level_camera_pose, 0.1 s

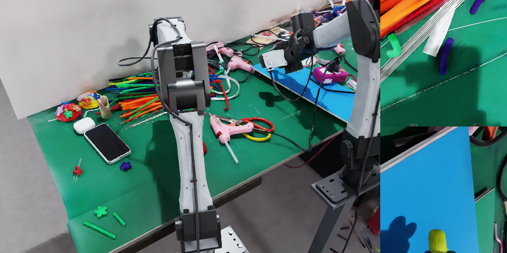R 294 690 1061, -29 71 64, -30 -70 65, 7. L -46 665 849, 6 98 18, 98 -3 -20, 28. Camera 756, 0 68 73, 100 1 0
R574673515471571564470430565007 L489666462506598518598497480028

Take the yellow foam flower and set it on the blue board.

R575676515472572564471430565001 L487671463504599515598499482027
